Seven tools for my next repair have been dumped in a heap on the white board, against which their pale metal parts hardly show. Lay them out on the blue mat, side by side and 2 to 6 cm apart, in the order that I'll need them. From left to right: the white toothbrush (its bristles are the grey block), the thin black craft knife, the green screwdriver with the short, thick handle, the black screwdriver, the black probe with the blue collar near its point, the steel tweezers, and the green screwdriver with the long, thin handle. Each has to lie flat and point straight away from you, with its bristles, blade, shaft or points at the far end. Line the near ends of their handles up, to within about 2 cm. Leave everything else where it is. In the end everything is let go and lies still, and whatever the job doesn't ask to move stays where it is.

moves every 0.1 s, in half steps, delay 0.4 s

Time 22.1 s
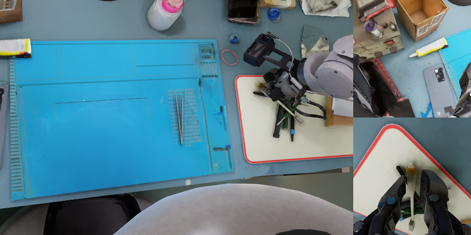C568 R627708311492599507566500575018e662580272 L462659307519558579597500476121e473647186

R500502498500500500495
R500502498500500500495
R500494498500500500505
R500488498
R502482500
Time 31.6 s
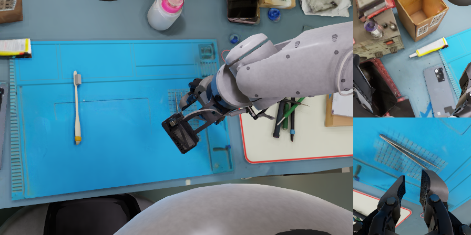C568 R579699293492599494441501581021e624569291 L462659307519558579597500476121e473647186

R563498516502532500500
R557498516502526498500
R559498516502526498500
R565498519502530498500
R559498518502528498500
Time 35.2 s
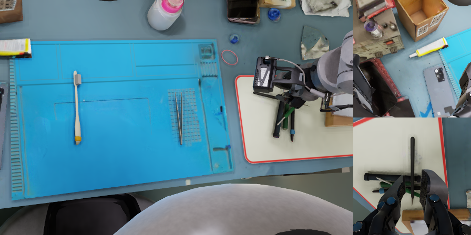C568 R631701306496600501520500598021e658570274 L462659307519558579597500476121e473647186

R498512502500500500495
R498506502502500500495
R496502502502500500491
R496502500500500500492
R496502500500500500493
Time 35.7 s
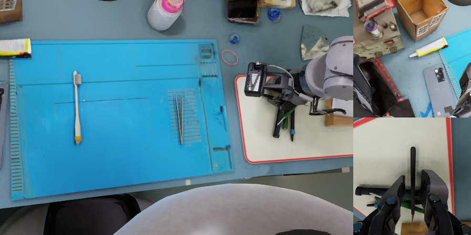C568 R631710306497600500520500598020e656576277 L462659307519558579597500476121e473647186

R496500500500500500495
R498500500500500500495
R498500500500500500495
hold
hold
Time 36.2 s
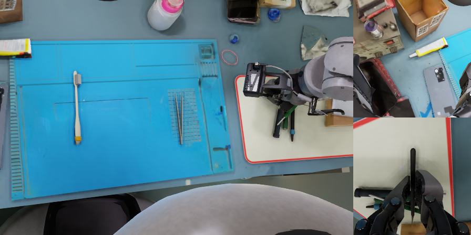C568 R631710306497600501520500598006e656576278 L462659307519558579597500476121e473647186

R500492500500500500505
R500486500
R502480502
R504480500
R502472500
R502462500
R502458502e520476473
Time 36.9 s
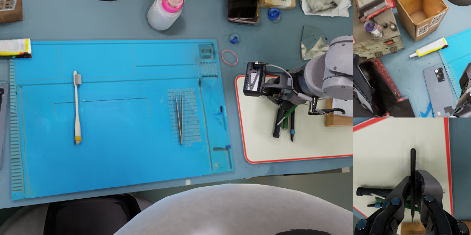C568 R630708306497600501520500598005e656575277 L462659307519558579597500476121e473647186

R504458502e520478471
R500474504
R500488502
R502498498
hold
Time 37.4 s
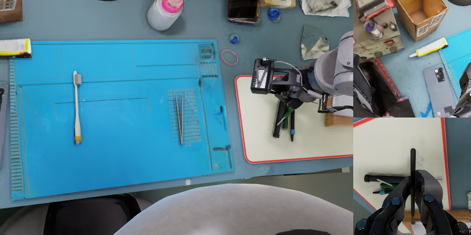C568 R631700306497600501520500598005e658570274 L462659307519558579597500476121e473647186

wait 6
R476500494500488502500
R451502488500476504500
R429502485500466504500
R423502483500462504500
R445502486498474504500
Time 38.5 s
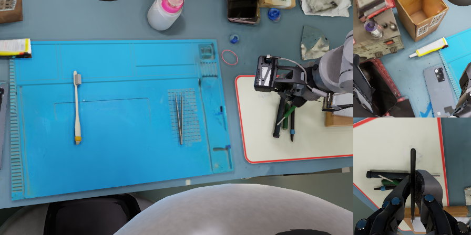C568 R630698306497600501519499598006e659569272 L462659307519558579597500476121e473647186

R447502484498474504500
R435504485500468504500
R445502486500476504500
R447502484498474502500
R435502483498466502500
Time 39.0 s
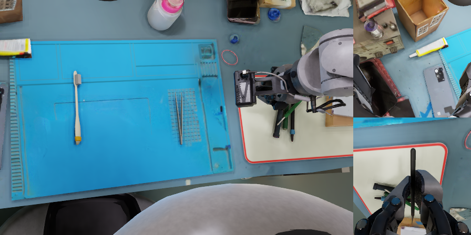C568 R616698303494600500494500600006e653568277 L462659307519558579597500476121e473647186

R445502486498474504500e479512517
R445504484498474504500e479514517
R435504483498468504500
R445502486500476504500
R447502488500476502500
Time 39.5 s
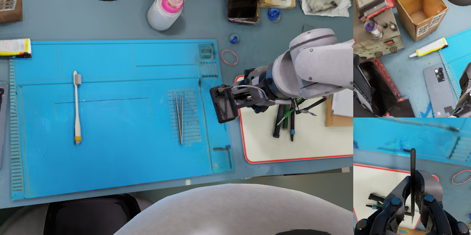C568 R603698301492600498470500595006e646569283 L462659307519558579597500476121e473647186

R435504483498468504500
R445502486498474504500
R447502486498474502500
R435502485498468502500
R445502488498476504500
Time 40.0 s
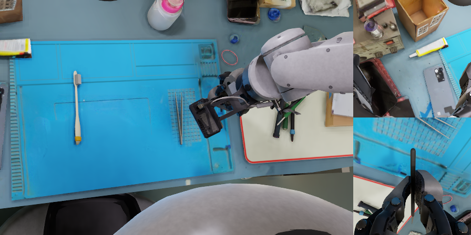C568 R590699298491599495448500586006e639571287 L462659307519558579597500476121e473647186

R445502486498474504500
R435504483498466502500
R445502486498476502500
R445502484498476502500
R435502483496468502500
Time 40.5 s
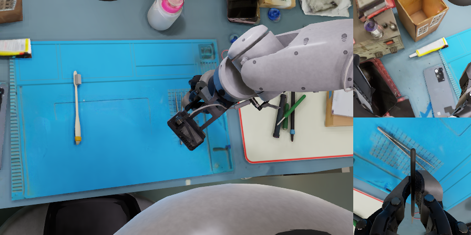C568 R577699295490599491430500571006e628573291 L462659307519558579597500476121e473647186

R445502484496474504500
R445504486498474504500
R435504483498468502500
R443502484498476502500e438498500
R445502484496476502500e432496495
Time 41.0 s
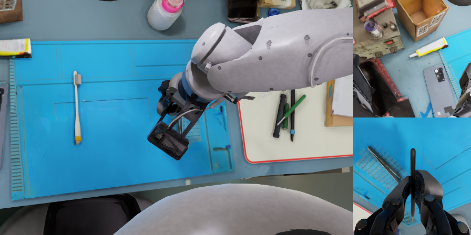C568 R563699292492599486414500552006e616575293 L462659307519558579597500476121e473647186

R439502488498466500500
R451502490500474500500
R445508482496476502500
R439512482496470502500e429512485
R445508484498476502500e435506483
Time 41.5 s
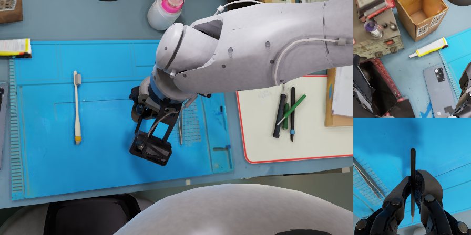C568 R550700289495598482405500530006e603576293 L462659307519558579597500476121e473647186

R463518489498478500500
R469526492498478500500
R471528488498480500500
R477522486498484500500
R483516491498490500500
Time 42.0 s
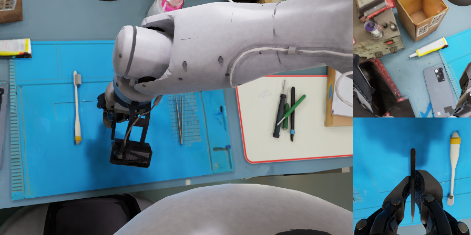C568 R537701287498598479400500508006e589579291 L462659307519558579597500476121e473647186

R491516491
R494516496
R498516494
R496514494
R498516494
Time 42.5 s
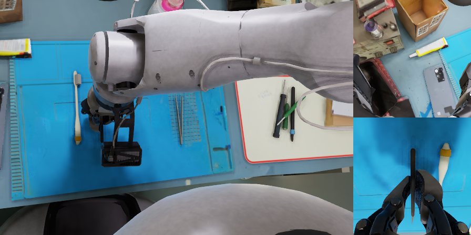C568 R532706286501598478400500495006e581584289 L462659307519558579597500476121e473647186

R496516494
R498512494498496500500
R498508494498496502515
R498504496500500502515
R498502496500500500511
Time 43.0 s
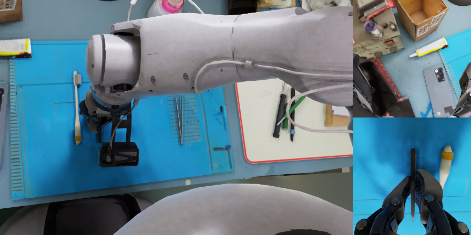C568 R531709286501598478400500495006e580587288 L462659307519558579597500476121e473647186

R498502494
R498502494
R498500496
hold
hold
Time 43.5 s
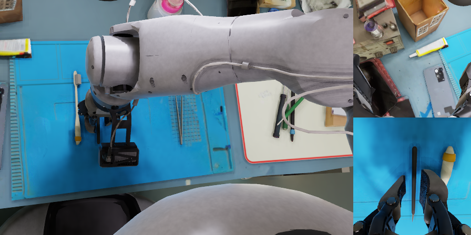C568 R531710286501597478400500494020e580588288 L462659307519558579597500476121e473647186

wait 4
R500480500
R502458500500502500500
R533444512502512500500
R567442519502520500500
R583464522500520500500
R577486521500516500500
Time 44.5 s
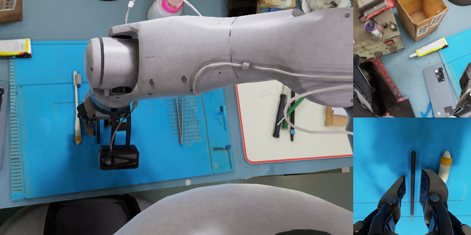C568 R531708284502597477400500493020e581586289 L462659307519558579597500476121e473647186

R577498517500516500500
R577498517500516500500
R579498518500516498500
R577500519500516498500
R577500517500516500500
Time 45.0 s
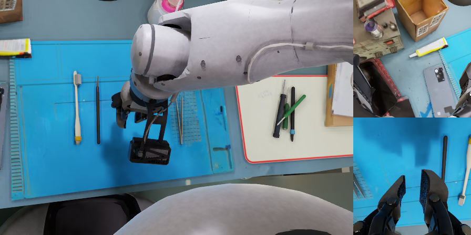C568 R546700287498597477400500507020e595575292 L462659307519558579597500476121e473647186

R579500518502516500500
R579500518502518498500
R577498517500518500500
R577498517500516500500
R577500515500516500500
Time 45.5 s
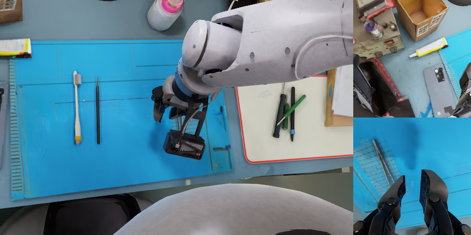C568 R565700290495597477402500520020e609572293 L462659307519558579597500476121e473647186

R575500515500516500500
R577500515500516498500
R577498515500516498500
R577498515500518500500
R577500515500518500500
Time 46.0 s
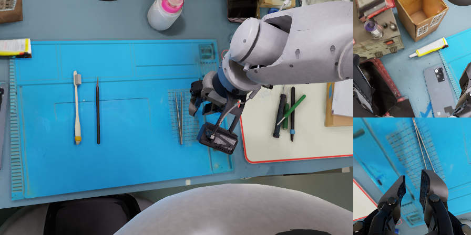C568 R583700294492597478405500533020e622569291 L462659307519558579597500476121e473647186

R577500515500516500500
R577500517502516500500
R577500517502518500500
R577498515500518500500
R577498517500516498500
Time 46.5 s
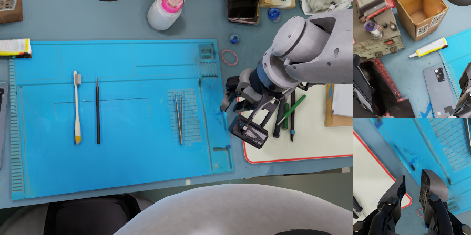C568 R601700297490597479411500545020e634567288 L462659307519558579597500476121e473647186

R577500517502516498500
R577500517502516500500e544506475
R579500516500516500500e544508475
R579500516500518500500
R577500515502518500500
